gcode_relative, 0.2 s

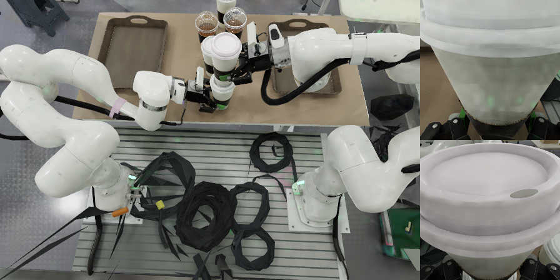R 316 -2 224, -3 93 -37, 100 3 -1, 71. L 313 -21 40, 0 -95 -32, -100 0 0, 69. Camera -202 17 895, 37 1 -93, 3 -100 0

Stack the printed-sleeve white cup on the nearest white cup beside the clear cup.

T1 G91 G1 X0.1 Y-0.1 Z-0.7 A0.0 B0.0 C0.0 S45.7
T2 G91 G1 X0.0 Y0.0 Z0.0 A0.0 B0.0 C0.0 S45.6
